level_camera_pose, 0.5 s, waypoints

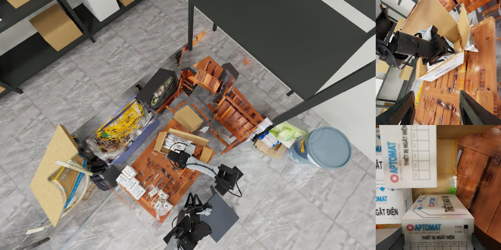R 3 1198 88, 11 96 25, 94 -1 -35, 50. L 35 1059 -148, -7 31 95, 60 77 -21, 50. Camera 1255, 0 97 24, 100 0 0
R501799272511596525594499465050 L509765213493531595560577479050

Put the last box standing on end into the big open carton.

R500801271512597523594497465071
